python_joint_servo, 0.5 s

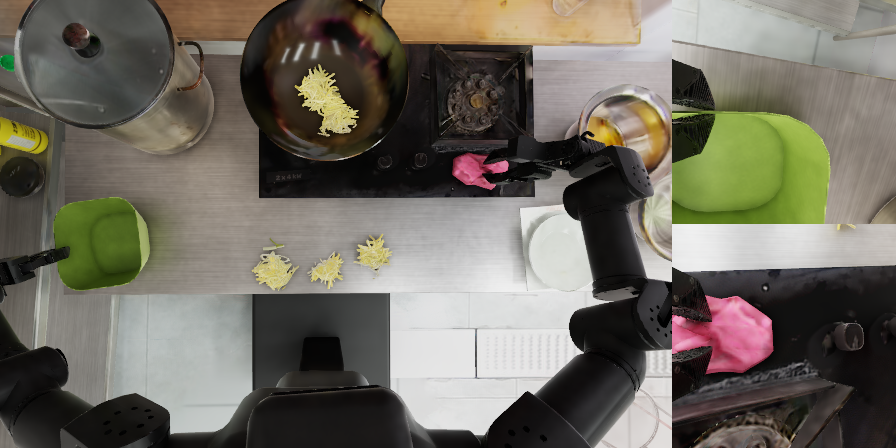R joints -45 -57 58 -56 -7 -8 69, 455 -426 144, 3 37 -93, 99 -11 -2, 25. L joints -12 57 2 -31 12 37 -65, 242 683 78, 27 -25 -93, 12 -95 29, 5. Camera 299 0 1095, 1 -4 -100, 0 -100 4
right.servo_j([-0.789, -0.988, 1.011, -0.970, -0.118, -0.132, 1.201])
right.gripper.move(0.025)
left.servo_j([-0.207, 0.996, 0.038, -0.543, 0.209, 0.640, -1.138])
left.gripper.move(0.005)

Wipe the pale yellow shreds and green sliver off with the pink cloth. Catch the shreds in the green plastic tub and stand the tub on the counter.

right.servo_j([-0.789, -0.986, 1.011, -0.968, -0.118, -0.132, 1.199])
right.gripper.move(0.000)
left.servo_j([-0.189, 0.998, 0.050, -0.568, 0.219, 0.651, -1.133])
left.gripper.move(0.000)
